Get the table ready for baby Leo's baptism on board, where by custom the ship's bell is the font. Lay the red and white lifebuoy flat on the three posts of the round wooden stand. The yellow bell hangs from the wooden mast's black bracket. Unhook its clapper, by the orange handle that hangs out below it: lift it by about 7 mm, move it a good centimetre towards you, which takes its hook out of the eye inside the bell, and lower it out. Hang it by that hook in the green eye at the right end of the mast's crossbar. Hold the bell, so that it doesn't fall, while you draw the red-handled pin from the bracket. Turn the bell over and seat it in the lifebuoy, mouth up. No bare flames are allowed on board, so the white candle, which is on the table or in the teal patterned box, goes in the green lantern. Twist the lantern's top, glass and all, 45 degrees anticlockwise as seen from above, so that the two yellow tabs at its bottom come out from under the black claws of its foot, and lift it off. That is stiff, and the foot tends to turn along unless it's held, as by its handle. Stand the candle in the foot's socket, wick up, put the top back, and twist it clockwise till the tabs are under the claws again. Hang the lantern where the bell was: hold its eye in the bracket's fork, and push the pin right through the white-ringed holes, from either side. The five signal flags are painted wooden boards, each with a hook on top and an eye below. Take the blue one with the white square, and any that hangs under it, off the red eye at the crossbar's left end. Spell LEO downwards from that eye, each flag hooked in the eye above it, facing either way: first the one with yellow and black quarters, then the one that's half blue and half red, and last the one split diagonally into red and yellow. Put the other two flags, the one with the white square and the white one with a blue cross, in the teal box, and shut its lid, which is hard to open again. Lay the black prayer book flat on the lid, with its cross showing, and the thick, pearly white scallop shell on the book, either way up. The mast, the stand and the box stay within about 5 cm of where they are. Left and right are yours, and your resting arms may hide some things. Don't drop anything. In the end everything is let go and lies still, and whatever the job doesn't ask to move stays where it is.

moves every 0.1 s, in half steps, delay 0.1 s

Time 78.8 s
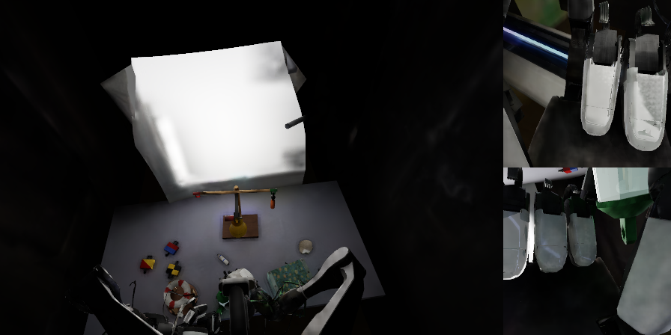C549 R472777323415539464539500408046 L460774309533570563589499455038

L529538507501508502500
L525538519
L515534519
L509530511
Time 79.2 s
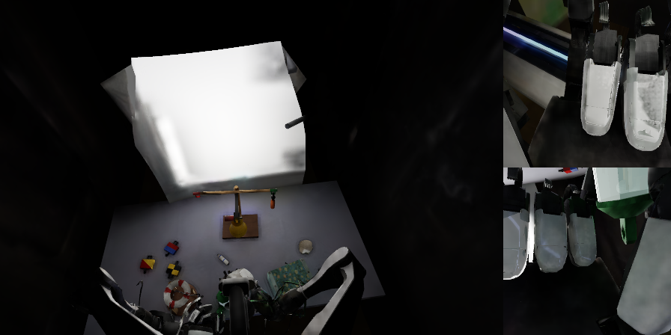C549 R472777323415539465539500408046 L464779310534571562588500452038

L507528503
L506520501
L504516499
L502514499
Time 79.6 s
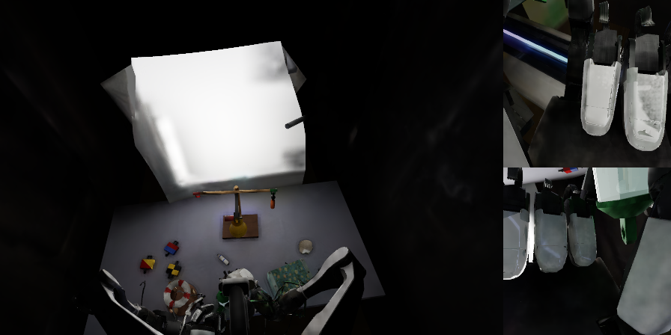C549 R472777323415539465539500408046 L465785311534571562588500452038

L500516500
L502514499
L502514499
L502516499
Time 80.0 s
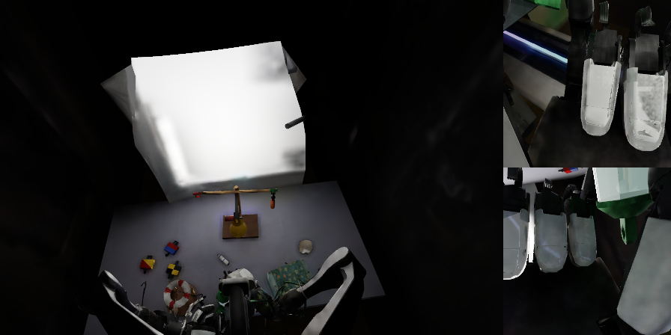C549 R472777323415539465539500408046 L465787312534571562588500452038

L502512499
L502506499500500500464
L502502499500500500464
L500502500500500500477
